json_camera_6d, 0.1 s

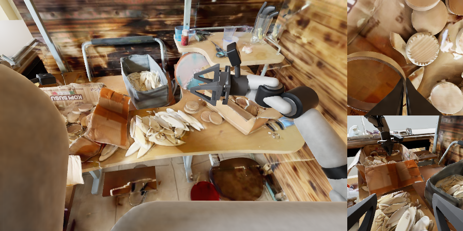R 64 -93 490, -97 -10 21, 22 -70 68, 69. L -457 -7 587, 11 62 78, 75 47 -47, 3. Base. Camera 483, 1 -70 -71
{"right": {"position": [0.064, -0.093, 0.490], "rotation": [-0.083, -0.712, -0.697, 0.220, -0.695, 0.684], "gripper": 0.069}, "left": {"position": [-0.457, -0.007, 0.587], "rotation": [0.656, -0.634, 0.410, 0.747, 0.466, -0.475], "gripper": 0.003}, "base": [0.000, 0.000, 0.000]}

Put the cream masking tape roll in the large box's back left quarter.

{"right": {"position": [0.064, -0.093, 0.490], "rotation": [-0.084, -0.713, -0.696, 0.222, -0.694, 0.684], "gripper": 0.069}, "left": {"position": [-0.461, 0.005, 0.601], "rotation": [0.649, -0.640, 0.412, 0.752, 0.457, -0.475], "gripper": 0.000}, "base": [0.000, 0.000, 0.000]}
